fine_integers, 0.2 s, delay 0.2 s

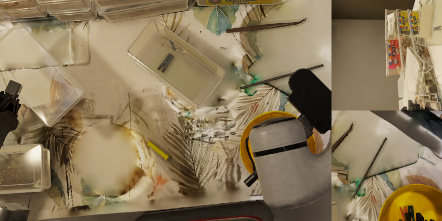R 195 -155 31, 8 -11 -99, -80 -60 0, 16. L 331 247 140, 88 -48 -3, -3 1 -100, 2. Camera 146 -45 856, 16 8 -98, -11 -99 -10
19491,-15511,3073,27450,-13800,1934,1644,33064,24658,13976,-9438,15959,-15506,171

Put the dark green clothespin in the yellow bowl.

19417,-15495,5982,27451,-13803,1928,1706,33059,24663,13965,-9440,15954,-15511,0
